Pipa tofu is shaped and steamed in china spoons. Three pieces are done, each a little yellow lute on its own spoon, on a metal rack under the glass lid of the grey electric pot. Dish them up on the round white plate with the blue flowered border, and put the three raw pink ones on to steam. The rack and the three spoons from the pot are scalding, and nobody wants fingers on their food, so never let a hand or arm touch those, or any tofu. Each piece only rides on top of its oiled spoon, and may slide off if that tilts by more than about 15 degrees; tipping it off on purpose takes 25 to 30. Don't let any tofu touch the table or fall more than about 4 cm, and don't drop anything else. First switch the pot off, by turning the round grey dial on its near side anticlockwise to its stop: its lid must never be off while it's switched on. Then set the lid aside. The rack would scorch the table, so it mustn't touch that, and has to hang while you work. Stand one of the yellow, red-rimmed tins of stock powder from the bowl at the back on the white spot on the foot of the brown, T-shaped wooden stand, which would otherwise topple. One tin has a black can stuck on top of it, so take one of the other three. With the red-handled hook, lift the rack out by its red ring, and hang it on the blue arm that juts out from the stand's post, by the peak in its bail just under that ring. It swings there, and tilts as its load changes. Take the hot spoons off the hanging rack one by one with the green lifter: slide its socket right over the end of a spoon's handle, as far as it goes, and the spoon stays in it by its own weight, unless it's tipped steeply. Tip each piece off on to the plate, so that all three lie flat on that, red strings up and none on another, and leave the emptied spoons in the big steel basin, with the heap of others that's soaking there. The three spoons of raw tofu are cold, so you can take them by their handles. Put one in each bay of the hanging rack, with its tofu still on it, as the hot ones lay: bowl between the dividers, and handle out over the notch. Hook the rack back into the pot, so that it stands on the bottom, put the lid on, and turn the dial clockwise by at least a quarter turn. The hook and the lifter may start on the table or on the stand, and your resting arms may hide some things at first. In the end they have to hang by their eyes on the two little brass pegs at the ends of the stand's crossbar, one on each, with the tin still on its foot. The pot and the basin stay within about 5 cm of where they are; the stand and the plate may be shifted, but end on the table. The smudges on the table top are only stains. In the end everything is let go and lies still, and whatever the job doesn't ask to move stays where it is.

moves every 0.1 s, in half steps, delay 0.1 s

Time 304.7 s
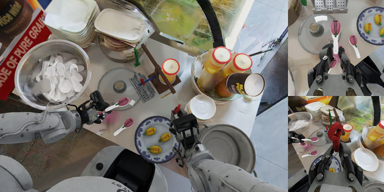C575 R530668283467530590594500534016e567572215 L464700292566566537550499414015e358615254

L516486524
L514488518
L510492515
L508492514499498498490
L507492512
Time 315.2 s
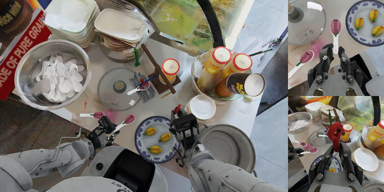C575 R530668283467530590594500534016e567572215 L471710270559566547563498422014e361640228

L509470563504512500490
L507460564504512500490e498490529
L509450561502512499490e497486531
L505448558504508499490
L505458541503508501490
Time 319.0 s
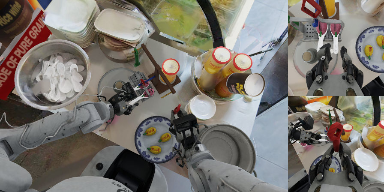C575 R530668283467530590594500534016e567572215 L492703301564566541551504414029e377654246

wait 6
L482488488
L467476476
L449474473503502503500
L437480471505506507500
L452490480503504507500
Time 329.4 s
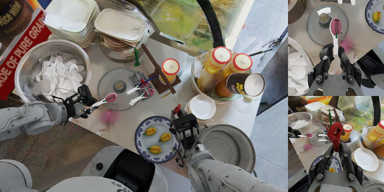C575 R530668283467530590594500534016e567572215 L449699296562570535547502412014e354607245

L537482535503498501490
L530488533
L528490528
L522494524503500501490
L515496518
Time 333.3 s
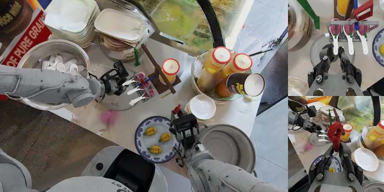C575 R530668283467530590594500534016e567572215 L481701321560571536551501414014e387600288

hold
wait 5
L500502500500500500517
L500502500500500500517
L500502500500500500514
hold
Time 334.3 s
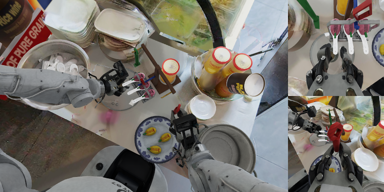C575 R530668283467530590594500534016e567572216 L481701320560571536551500414029e386600287

hold
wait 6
R478502509501508502490 L486488491
R455504517499514503490 L469476480
R431504520497516503490 L459470488502502495500
R426504524499520503490 L458468497503504490500
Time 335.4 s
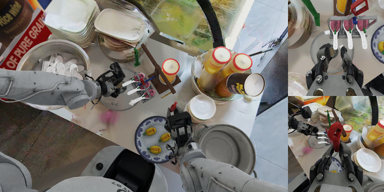C575 R525669287477530593597500524016e566576219 L476698317561571535549500413030e380600283

R423504523500518504490e495550532 L456470502503504490500
R435496536500520504490e496548527 L458470514505506485500
R449486552500524504490 L459472527508508482500
R451480555501522502490 L456478536508508482500
R468480562501520502490 L458478535508508482500
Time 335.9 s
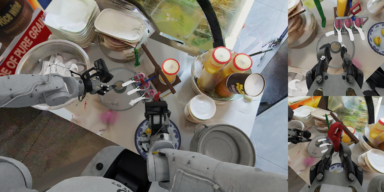C575 R512668296495531595600501505016e562584225 L467692320572561533543498410030e368600272

R484480569503520501490 L456478536509508484500
R496482572502520499490 L455480534506508483500
R495490543501512502490 L471488524505502490500
R496490545503512501490e460494513 L467490526505504490500
R494492558500516500490e447496518 L465480526507510484500
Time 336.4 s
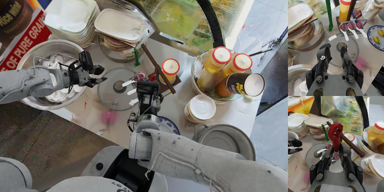C575 R509665311511531594599502487016e554588230 L458686327584546529534497406030e364602268

R493482565503516497490 L455486534508508486500
R495488538502510499490 L473494519503504492500
R494498524501506502490 L476496516503504492500
R496502523500506500490 L478488515505508490500
R494500524500506500490e472502506 L473494519503506492500
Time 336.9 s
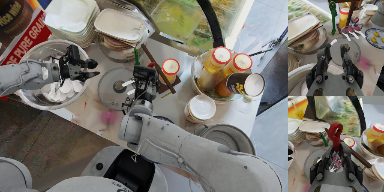C575 R508662322521529593598501478016e546589233 L450682332590535525528498404030e366602269

R494500517500506500490e474500506 L478494515503504492500
R498498516 L483498511502504495500e504506505
R499498509 L486498508501502497500
L487496509502502495500
L486496508502502495500
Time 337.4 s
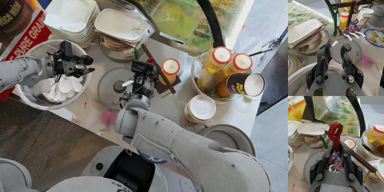C575 R508662324523529593597501476016e543589234 L446680335593528523524499403030e368603272

L488498507501502497500
L490496506501504497500
L493498505
L496502501
hold
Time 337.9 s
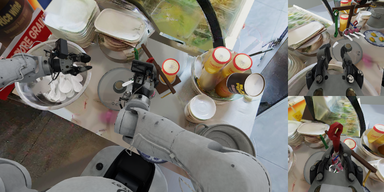C575 R508662324523529593597501476016e542590235 L444679337594526521522500403030e369603273

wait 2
R502520499
R502538499
R501550497498502501490
R500548500
R486532491
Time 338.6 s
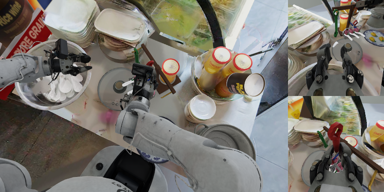C575 R508671324524530592597501475016e541595236 L444679337594526521522500402030e369603273

R471516481
R464506478
R464502478
R475490486e479488502
R486482491e482478498
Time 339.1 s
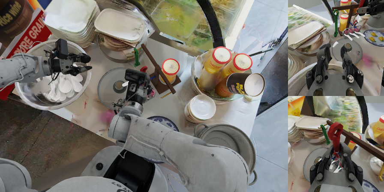C575 R501672320524530592597501475016e538598237 L444679337594526521522500402030e369603273

R495472498
R498470501
R495472498
R494470496
R476478488
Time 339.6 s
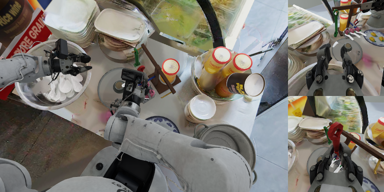C575 R499667319524531592597501475016e536593236 L444679337594526521522500402030e369603273

R462486480
R449494473
R447496469
R453494467503496501490e465488498
R458494463503492501490e471480496
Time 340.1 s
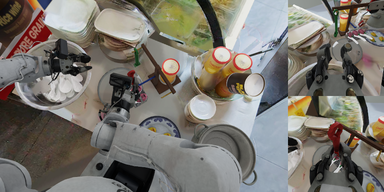C575 R488666312523531592597502475016e533592236 L444679337594526521522500402030e369603273

R491484461503480497490
R517482455502472499490
R542480454502472499490
R545480450501472497490
R553480454501472497490
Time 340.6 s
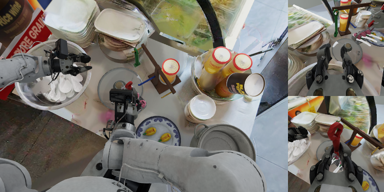C575 R491663300501530595600501498016e541583232 L444679337594526521522500402030e369603273

R558480456499470498490e584452457
R566478460501472497490e581450449
R568476461502476499490
R548482475502484499490
R549482477502484499490
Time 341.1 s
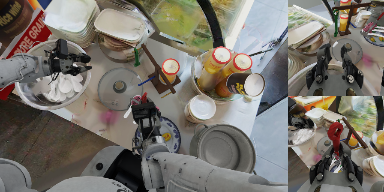C575 R502659290479530593598501521016e555571222 L444679337594526521522500402030e369603273

R554478468500478500490
R553480477501486497490
R554478479503486497490e533470451
R554476468502480499490e537468441
R559476475502488499490
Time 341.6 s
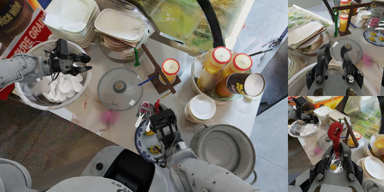C575 R515655282461530587591501541016e562562210 L444679337594526521522500402030e369603273

R556472478502492499490
R559466475500490500490
R552466480502494499490
R556466485e521480443
R562466483e525484437
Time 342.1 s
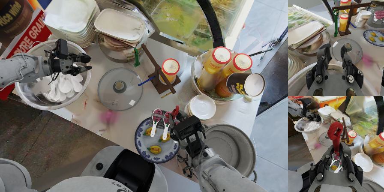C575 R526649276454531584588501548016e566555198 L444679337594526521522500402030e369603273

R557468487
R560476488503506501490
R566480481503508501490
R559482486502510499490
R557486482502510499490e520500452
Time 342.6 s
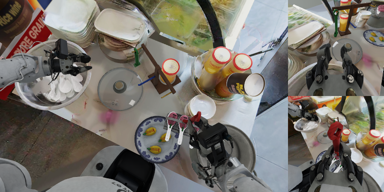C575 R541645271457531585589501545016e570552186 L444679337594526521522500402030e369603273

R563490476503512501490e526504445
R557492480503512503490
R553492477503512501490
R562492472502514499490
R555492475503512501490
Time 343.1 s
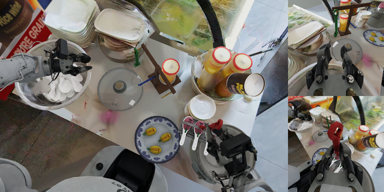C575 R557644265467531589594501535016e573552176 L444679337594526521522500402030e369603273

R553494475503512501490e516508453
R563496474503514501490e517510449
R556494478503512501490
R555496477502512499490
R561498474502514499490
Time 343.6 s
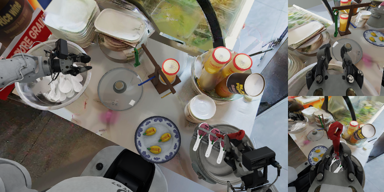C575 R570645258476531592597501525016e576553168 L444679337594526521522500402030e369603273

R555500477503512501490e510510466
R546498480503510501490e512512465
R539498485503510501490
R534496487502508499490
R525496488
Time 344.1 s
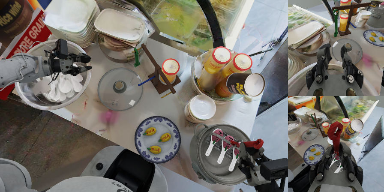C575 R582646253484531594599501516016e577554162 L444679337594526521522500402030e369603273

R519496493503504501490
R518496495
R516494496503504501490
R516494496
R514494497504504500490e504506483
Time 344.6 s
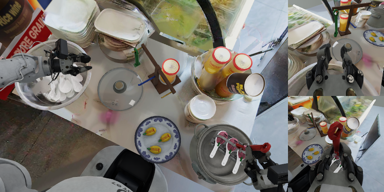C575 R586646251486531594599501514016e577555161 L444679337594526521522500402030e369603273

R514494497e504506483
R511496496
R506496498
R503494501
R501494502
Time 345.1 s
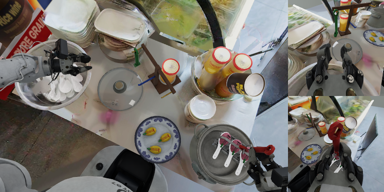C575 R588647250488530595599501513016e578556160 L444679337594526521522500402030e369603273

R501494502
R501494502
R501494502
R499494503
R499494503
R501496502
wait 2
R498518501
R497538499
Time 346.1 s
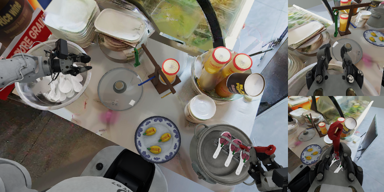C575 R588647250488529595599500512016e580558160 L444679337594526521522500402030e369603273

R494560496
R494568496498500501490
R494570496
R495566498e543564483
R495554498e534558478
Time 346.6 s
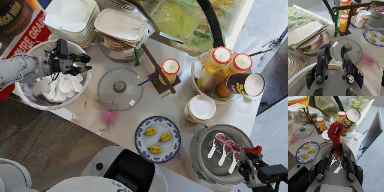C575 R587661249488530595599500513016e588567161 L444679337594526521522500402030e369603273

R497542499
R498530501
R497526499
R497522499
R498522501
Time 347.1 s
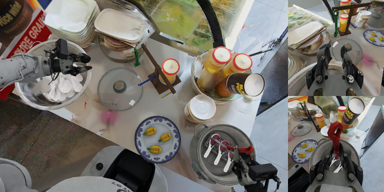C575 R587670249488530595599501512016e594577159 L444679337594526521522500402030e369603273

R498524501
R498526501
R505520507
R509518513
R514510518e506520489
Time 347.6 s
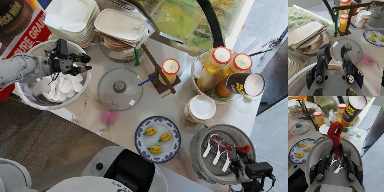C575 R588675251488529595599500513016e596583159 L444679337594526521522500402030e369603273

R514506518e505516490
R513502517
R505504509
R504504505
R505504507
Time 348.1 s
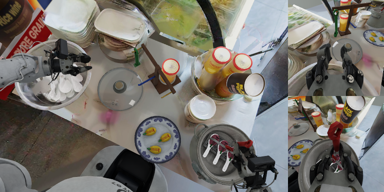C575 R591675254488529595599500513016e597586158 L444679337594526521522500402030e369603273

R508502510
R508502510
R507502508
R501504504
R500506500
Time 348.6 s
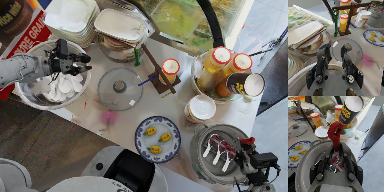C575 R593675257488529595599501512016e597586159 L444679337594526521522500402030e369603273

R499506498
R499504498
R497504499
R497504499
R499504498
R499504498
R497504499
R497504499
R499504498
R499504498
R499504498
R499504498
R499504498
R499504498
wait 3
R500478500
R501454502
R486436514500494500490
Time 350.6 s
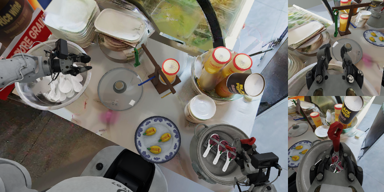C575 R593673256488530595599501512016e596584159 L444679337594526521522500402030e369603273

R471434520500488500490
R452458525502480499490e493486494
R438486528502476499490e506514498
R435496527503476501490
R435504525502476499490
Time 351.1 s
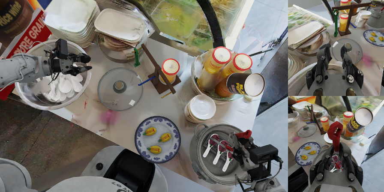C575 R581663262472530591596501529016e594579160 L444679337594526521522500402030e369603273

R433512526500474500490
R434514523500474500490
R436516523500476500490e510524532
R432516524500474500490e510526537
R436516523500476500490
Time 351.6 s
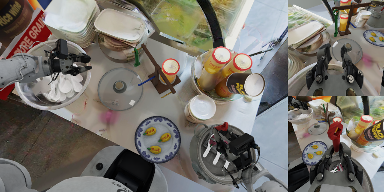C575 R564667268452530583587501550016e596583169 L444679337594526521522500402030e369603273

R436518523500476500490
R431520522500474500490
R435520521500474500490
R436522523500474500490
R435524525502474499490
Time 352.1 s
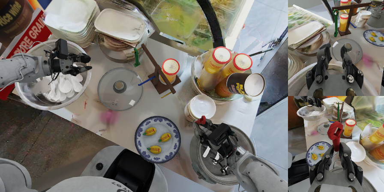C575 R548671274435530570574501568016e595588184 L444679337594526521522500402030e369603273

R436524523502474499490e489530556
R438526522500474500490e487532554
R437526524500476500490
R436524523500476500490
R436524523500474500490
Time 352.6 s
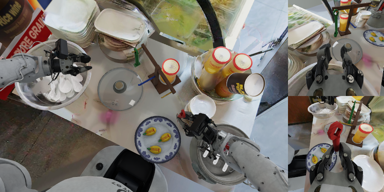C575 R532678279421531554556501583016e591595199 L444679337594526521522500402030e369603273

R437524526502474499490
R439524526502476499490
R445524525500478500490
R456522525500480500490
R464518524500484500490
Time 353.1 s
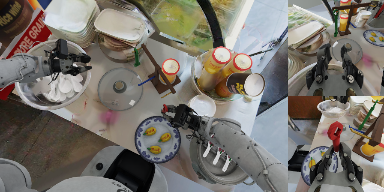C575 R518684286412531536538500593016e582601213 L444679337594526521522500402030e369603273

R471516520500488500490
R477512513501490502490e465512533
R485510512501492502490e467506530
R491512510499494498490
R491510510499496498490
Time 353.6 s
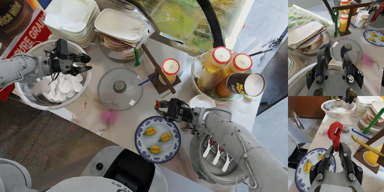C575 R513687289409531528530501595016e575606221 L444679337594526521522500402030e369603273

R491506510500496500490
R491506510501494502490
R491506510501494502490e470508522
R492506507e470502522
R496506501
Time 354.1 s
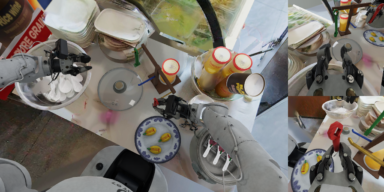C575 R511689291408530525526501596016e571608225 L444679337594526521522500402030e369603273

hold
R501496504
R501496504
hold
hold
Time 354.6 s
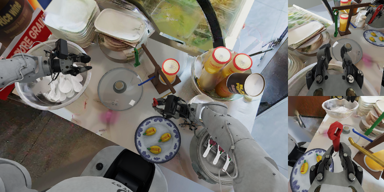C575 R511688292408530525526501597016e569609226 L444679337594526521522500402030e369603273

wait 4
R514498508
R527496515
R531502518
R527506515500498500490
R516508509e481514512
R514508508e481510512
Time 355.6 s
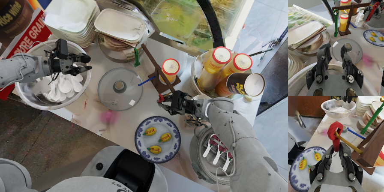C575 R517687296407529524526501597016e568611226 L444679337594526521522500402030e369603273

R512510504
R513508506
R510508503
R507510502
R507514502
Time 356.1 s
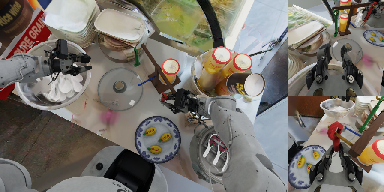C575 R520688298408530524525501597016e566614227 L444679337594526521522500402030e369603273

R504514500
R502510499
R499504498
R499504498
R499504498
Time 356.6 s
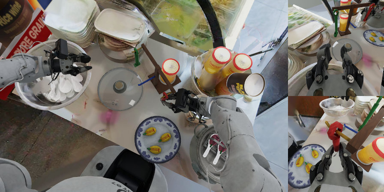C575 R521690298408530524525501597016e565616227 L444679337594526521522500402030e369603273

R499504496
R499504496
R499504496
R501502497
R501502497
R499504498
R499502498
R499502496
R499504496
R501504497
hold
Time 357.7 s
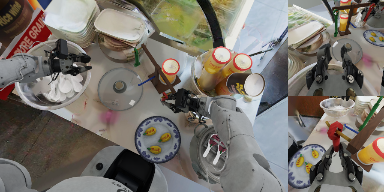C575 R521690298408530524525501597016e565616227 L444679337594526521522500402030e369603273

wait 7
R500500500500500500518
R500500500500500500518
R500500500500500500515
hold
hold
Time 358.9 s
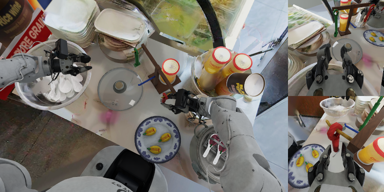C575 R521690298408530524525501597033e566616227 L444679337594526521522500402030e369603273

hold
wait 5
R523492493500500500522 L512508493500502506540
R547484488500500500522 L523518487500506511540
R556478472500508500514 L538520481500510517529
R548476458500514500500 L545526478498512522510
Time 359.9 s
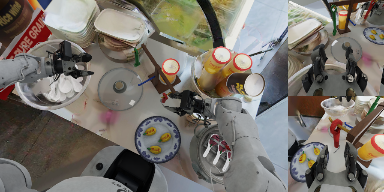C575 R528688295408530526527500596055e569613225 L448684334592535518519501402069e369603274

R531478463498510501500 L537512484499508513500
R518478457500514500500 L531514486501508513500
R510480443500520500500 L530524484500508517500
R511478427496524501500 L537524479498510518500
R505482453498516501500 L527514485498506511500
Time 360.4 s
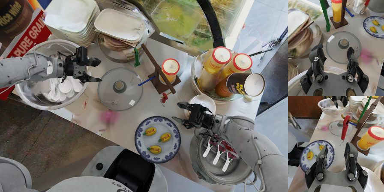C575 R534684281413530540542500591055e580598216 L456690329586550510511501401071e372602276

R507484452498516501500 L525518486500506511500
R512484442500520500500 L528528483499508515500
R515484428498524501500 L534532478498512518500
R510486453498516501500 L522522485498508511500
R508486454498516501500 L518520486498506511500e512506510
